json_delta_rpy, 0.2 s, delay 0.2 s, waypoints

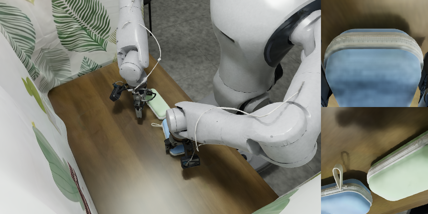R 378 -118 75, -4 7 -100, -66 -75 -3, 120. L 338 107 25, -1 -3 -100, 96 -28 0, 83. Camera 587 410 873, -28 -50 -82, -87 50 -1

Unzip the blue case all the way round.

{"right": {"position": {"x": 32.5, "y": 13.7, "z": 1.0}, "rotation": {"roll": -2.0, "pitch": -1.5, "yaw": 16.8}, "grip": 1.00}, "left": {"position": {"x": 61.9, "y": -18.6, "z": 0.8}, "rotation": {"roll": 0.0, "pitch": 0.0, "yaw": 5.5}, "grip": 0.50}}
